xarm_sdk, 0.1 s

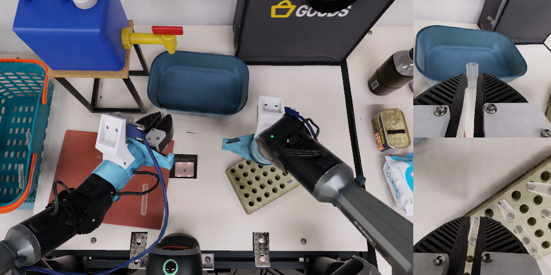R 262 -143 212, 17 -2 -99, -11 -99 0, 9. L 317 69 273, 79 -47 -40, -37 -88 30, 9. Camera 112 -23 849, 28 0 -96, 0 -100 0
right.set_servo_cartesian([261.7, -142.6, 211.8, -179.8, -9.8, -6.3])
right.set_gripper_position(83)
left.set_servo_cartesian([316.6, 68.6, 272.7, 143.5, -60.2, 9.9])
left.set_gripper_position(79)

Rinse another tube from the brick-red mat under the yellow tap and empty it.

right.set_servo_cartesian([261.7, -142.6, 211.9, -179.8, -9.9, -6.3])
right.set_gripper_position(0)
left.set_servo_cartesian([380.0, 55.7, 299.6, 142.7, -78.5, 20.1])
left.set_gripper_position(0)
